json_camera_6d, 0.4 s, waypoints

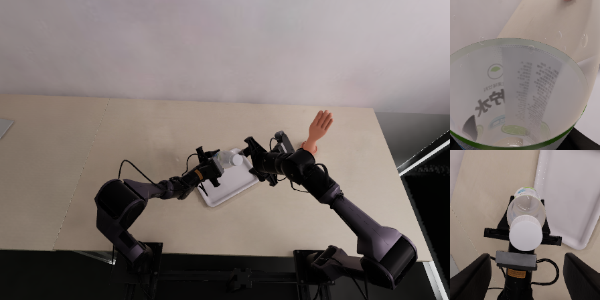R 74 35 755, -47 1 88, 50 83 26, 63. L -21 34 945, 59 -42 69, 41 89 19, 59. Camera 951, 3 -53 -85
{"right": {"position": [0.074, 0.035, 0.755], "rotation": [0.731, -0.560, 0.390, 0.497, 0.829, 0.258], "gripper": 0.063}, "left": {"position": [-0.021, 0.034, 0.945], "rotation": [0.697, -0.171, -0.697, 0.411, 0.891, 0.193], "gripper": 0.059}}

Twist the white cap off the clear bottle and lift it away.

{"right": {"position": [0.048, 0.033, 0.812], "rotation": [0.730, -0.560, 0.390, 0.498, 0.828, 0.258], "gripper": 0.064}, "left": {"position": [-0.021, 0.035, 0.945], "rotation": [0.698, -0.173, -0.695, 0.412, 0.890, 0.193], "gripper": 0.053}}
